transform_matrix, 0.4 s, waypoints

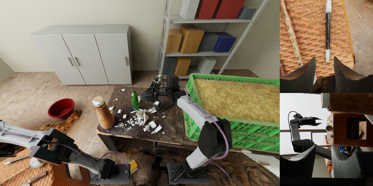R 335 37 320, 18 97 -18, 10 -20 -98, 28. L 50 687 226, -19 49 -85, 93 36 0, 30. Camera -106 49 802, 70 1 -71, 0 -100 -1
right matrix: 0.978 0.101 0.182 0.335 -0.160 -0.197 0.967 0.037 0.134 -0.975 -0.177 0.320; gripper: 0.028
left matrix: -0.309 0.932 -0.188 0.050 0.791 0.362 0.493 0.687 0.528 0.004 -0.849 0.226; gripper: 0.030

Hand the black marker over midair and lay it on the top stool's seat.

done
